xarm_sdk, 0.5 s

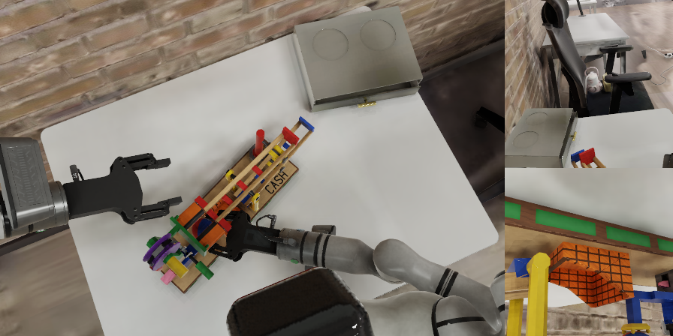R 266 46 109, 55 76 -34, -81 59 1, 40. L 316 76 333, -5 -89 -46, -99 9 -7, 51. Camera 116 27 990, 25 -11 -96, -39 -92 0
right.set_servo_cartesian([266.2, 46.2, 108.7, 178.6, 70.2, -127.3])
right.set_gripper_position(553)
left.set_servo_cartesian([315.8, 75.6, 333.5, -171.6, -62.5, -102.8])
left.set_gripper_position(692)

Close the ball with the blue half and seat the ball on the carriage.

right.set_servo_cartesian([265.9, 46.2, 108.7, 179.8, 70.1, -126.0])
right.set_gripper_position(706)
left.set_servo_cartesian([315.7, 75.4, 333.5, -171.7, -62.5, -102.8])
left.set_gripper_position(704)
